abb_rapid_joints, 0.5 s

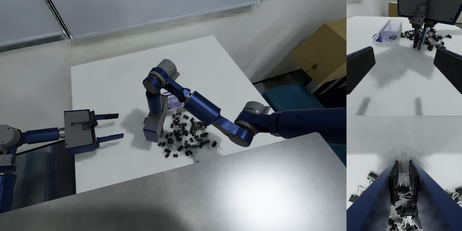R joints -55 107 52 -70 10 107 -19, 427 -30 12, 0 1 -100, 89 -46 0, 14. L joints -94 -86 98 -103 -70 81 69, 464 124 85, 11 -93 -35, -99 -12 0, 86. Torso joints 495. Base. Head -14 58. Camera 117 -14 655, 51 -13 -85, -24 -97 0
T_ROB_R: MoveAbsJ [-54.9,106.6,51.9,-70.2,10.5,106.9,-19.5], vmax, fine, tool0;
T_ROB_R: g_MoveTo 14.2;
T_ROB_L: MoveAbsJ [-93.8,-86.0,98.2,-103.3,-70.0,81.2,68.9], vmax, fine, tool0;
T_ROB_L: g_MoveTo 86.0;
Set_torso [494.8];
Set_base [0.0,0.0,0.0];
Set_head [-14.0,58.0];

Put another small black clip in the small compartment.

T_ROB_R: MoveAbsJ [-54.9,106.5,51.9,-70.4,10.3,107.0,-19.5], vmax, fine, tool0;
T_ROB_R: g_MoveTo 1.2;
Set_head [-14.0,57.9];
